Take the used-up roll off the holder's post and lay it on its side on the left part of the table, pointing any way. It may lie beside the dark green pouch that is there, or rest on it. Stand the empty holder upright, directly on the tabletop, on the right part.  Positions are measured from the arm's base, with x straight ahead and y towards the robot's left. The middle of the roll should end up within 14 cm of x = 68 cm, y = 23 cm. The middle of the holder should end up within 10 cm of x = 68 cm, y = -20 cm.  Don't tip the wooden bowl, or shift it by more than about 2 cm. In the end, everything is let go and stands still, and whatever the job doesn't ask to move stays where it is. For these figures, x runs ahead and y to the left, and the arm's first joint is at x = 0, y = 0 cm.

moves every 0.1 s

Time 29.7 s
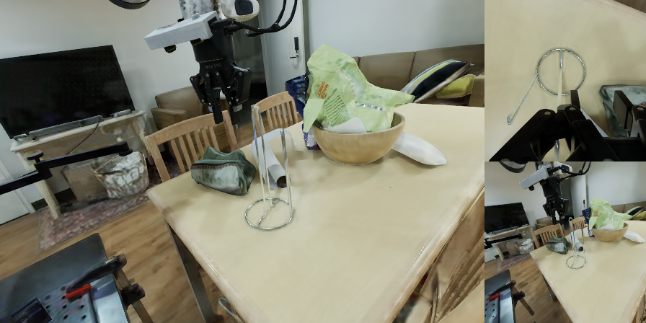C525 R488538373499600499416499554040e409424298

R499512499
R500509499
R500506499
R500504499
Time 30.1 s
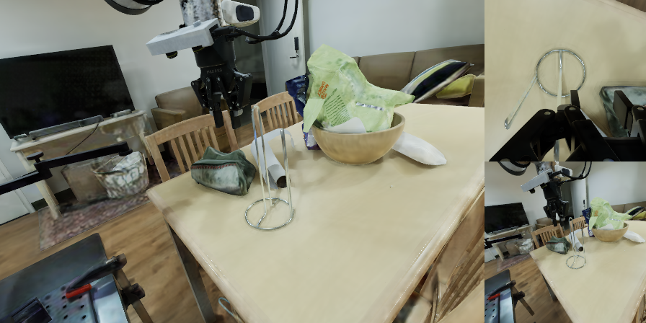C525 R488539373499600499416499554040e410424299

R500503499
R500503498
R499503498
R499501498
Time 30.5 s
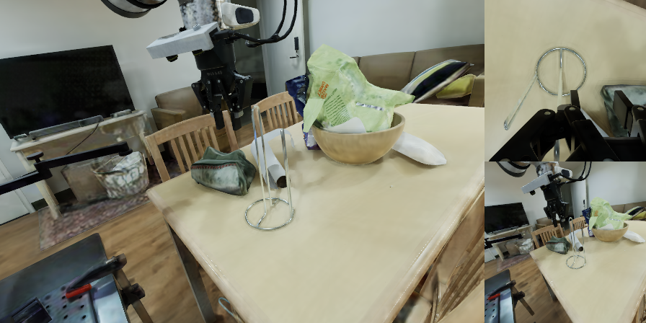C525 R488541373500600500416500555040e410424299

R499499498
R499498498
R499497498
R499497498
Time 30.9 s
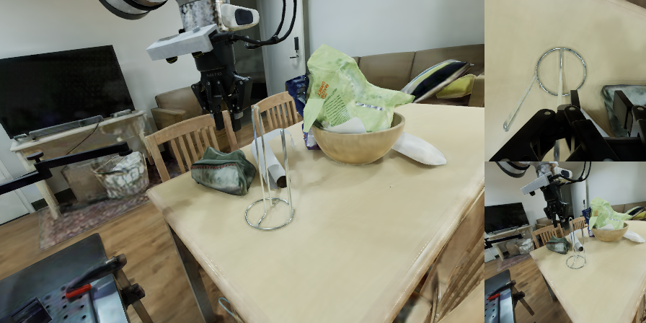C525 R488541373500600500416500555040e409424298

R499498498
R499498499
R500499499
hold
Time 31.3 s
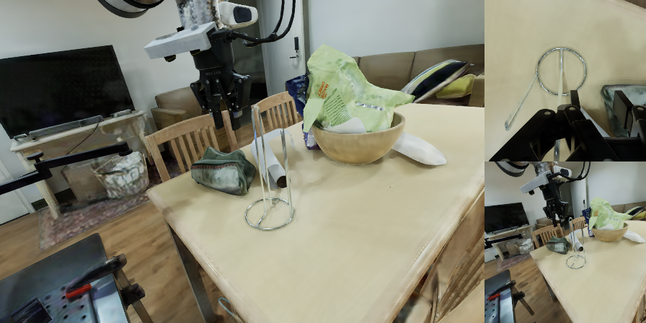C525 R487540373500600501416500555040e409424298

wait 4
R500490500
R500478500
R509463503
R517451506
R530462510499501501508
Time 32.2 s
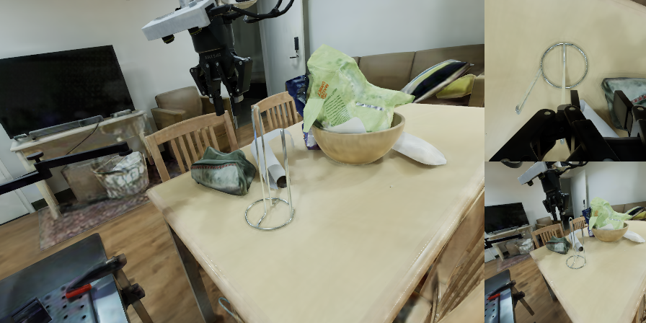C525 R490531373502600501417501556042e407423297

R539479513499502502508
R542496514498502502505
R535517513498501503495
R525528512498500503495
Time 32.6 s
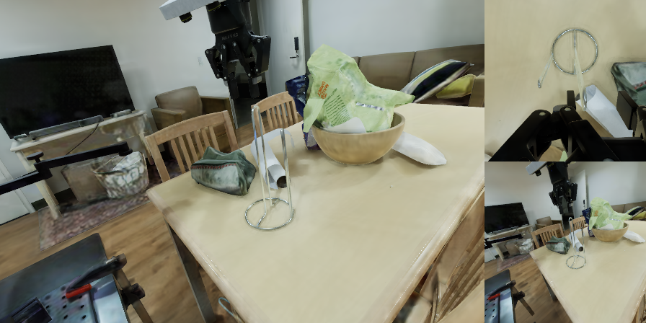C525 R499527376502600502418501558045e412424299

R516531510498500503500
R513527509
R511518508
R510514507
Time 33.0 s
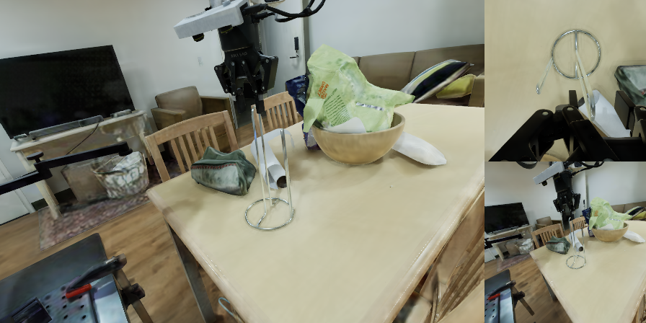C525 R501535376500600500418500558043e416426303

R509511507
R508512506
R508513506
R507515505
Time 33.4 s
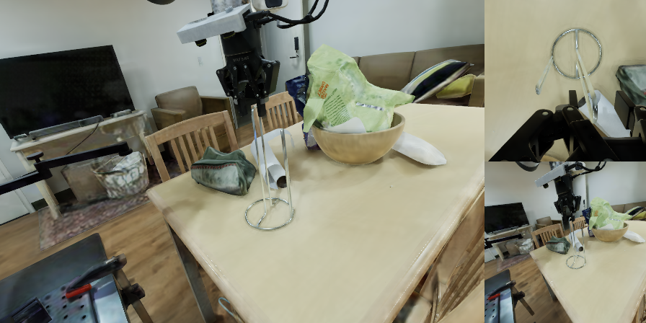C525 R501536377500600500418500558044e417426303

R507515505
R506513504
R505510504
R505507503
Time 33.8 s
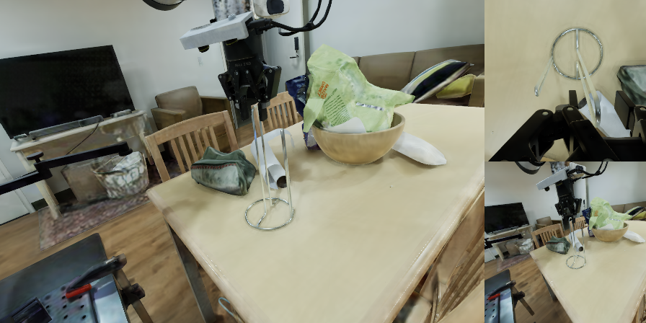C525 R502539377500600500418500558044e419427304

R505506503
R505505503
R504505503
R504504503
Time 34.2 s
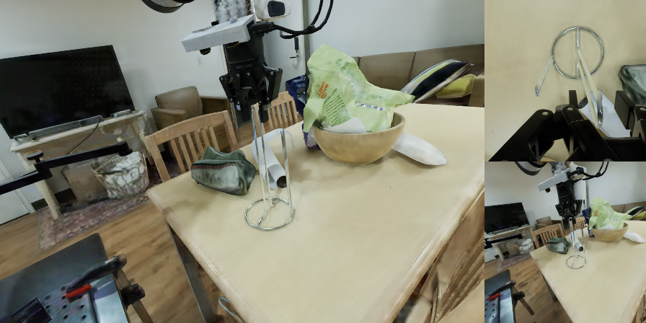C525 R502540377501600500418500558044e419427305

R503502503
R502500502
R501498502
R501498501
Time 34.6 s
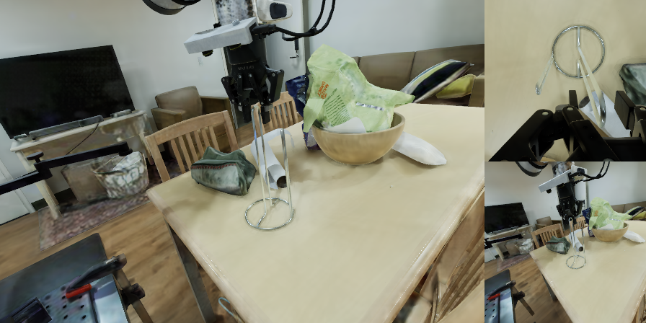C525 R503541378501600500418500558044e420428305

hold
hold
hold
R498500500
R498500500
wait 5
R499500499500500501460
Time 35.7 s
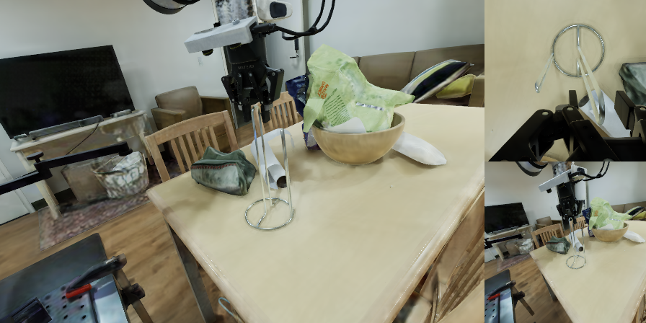C525 R503540378501600500418500557042e420428305

R499500499500500501460
R499500499500500501460
R500499500500500500470
R500499501500500500481
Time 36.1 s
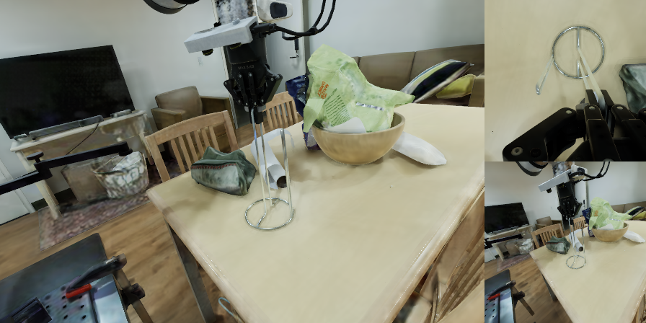C525 R503540378500600500418500558007e420428305

R500499501500500500491
hold
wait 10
R502489499
R504477498
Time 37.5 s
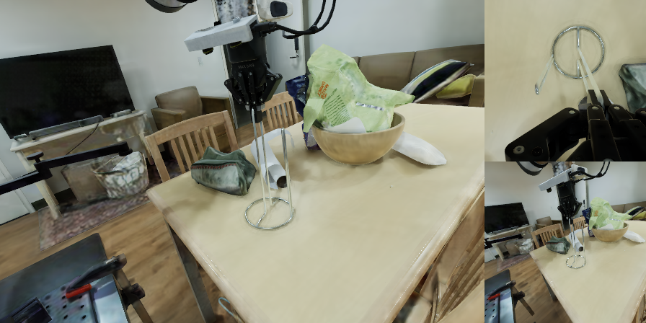C525 R503539378500600500418500558005e420428305

R520467492
R536462485
R546470479
R550483477
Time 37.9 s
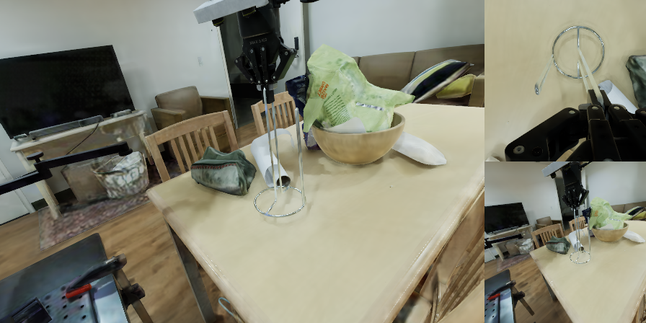C525 R512529375501600500419501559005e422428305

R550496480
R536504488
R536506490500497501496
R538505490500497501496
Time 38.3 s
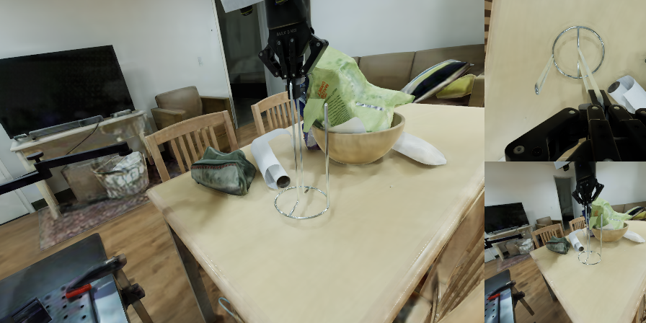C525 R522529371501600500420501559005e427430306

R544502487
R536501489
R538501489
R540502489
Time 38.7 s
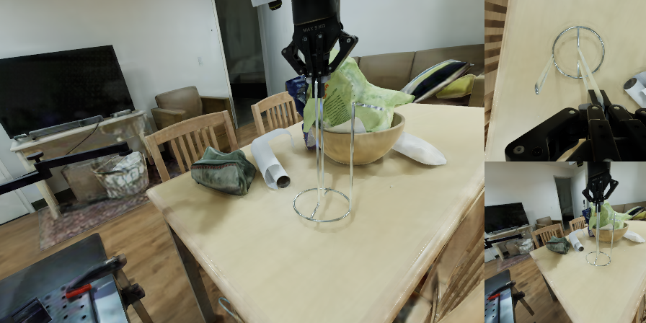C525 R534529367501600499419501559005e434434308

R545501487
R536502490
R537505490
R537507491501497501496
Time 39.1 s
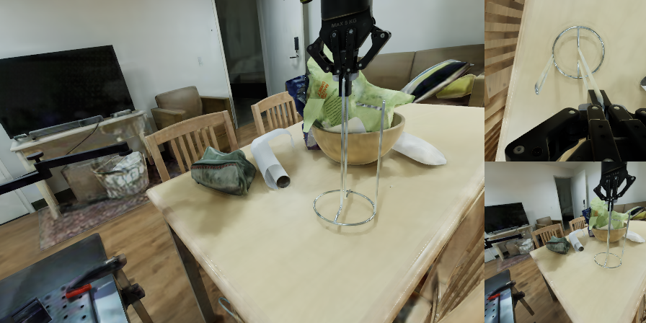C525 R545530363501600499419501559005e440438309

R537507491502497501496
R530506494502498501496
R523511496
R517514499
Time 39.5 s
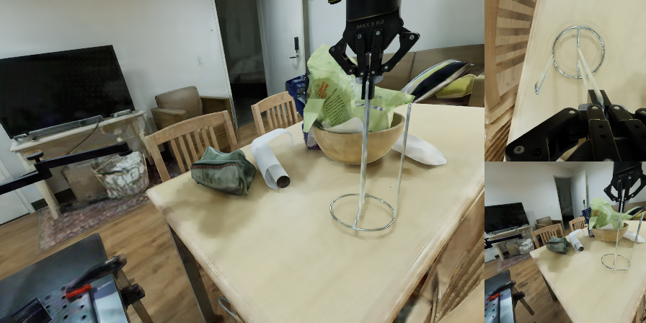C525 R553532360500600499420501559005e446443310

R512516500502497500496
R510515501502497500496
R509513501502497500496
R509511501502498499496
